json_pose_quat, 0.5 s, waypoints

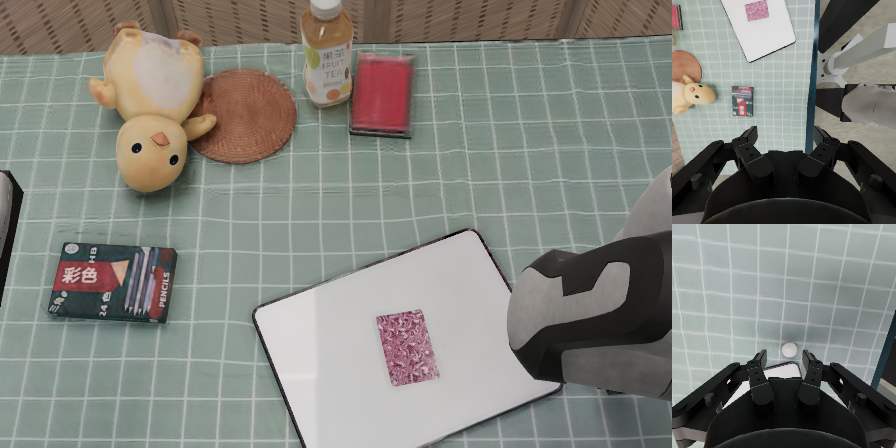R 416 -296 49, 1 -1 -100, -100 -10 -1, 56. L 327 255 310, 0 -1 -100, -100 -1 0, 85. Camera 103 -13 867, 50 0 -87, -1 -100 0
{"right": {"position": [0.416, -0.296, 0.049], "rotation": [0.001, -0.740, 0.672, -0.006], "gripper": 0.056}, "left": {"position": [0.327, 0.255, 0.310], "rotation": [0.004, 0.711, -0.704, 0.006], "gripper": 0.085}}

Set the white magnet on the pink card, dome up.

{"right": {"position": [0.408, -0.295, 0.027], "rotation": [-0.001, -0.735, 0.678, 0.001]}}
